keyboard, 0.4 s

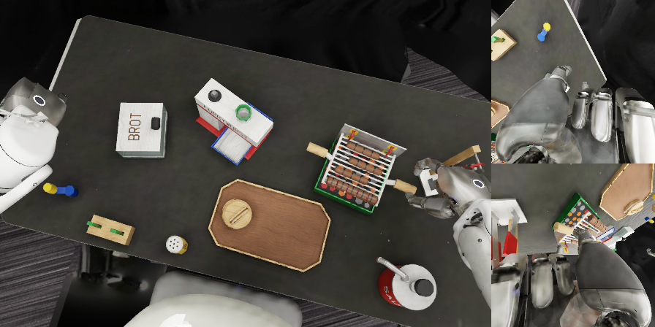R 363 834 180, -31 94 15, -43 0 -90, 42, tips -45 -75 202, -41 -125 201, -17 -80 100, 3 -81 93, 21 -87 83. L -399 737 290, -52 84 14, 16 -6 99, 45, tips -39 76 200, -37 131 200, -12 80 100, 7 81 93, 26 87 83. Camera 972, 0 96 26, 100 0 0

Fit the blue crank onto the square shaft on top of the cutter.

R> z2 L> a49 f16 s13 i1 q3 j2 z3
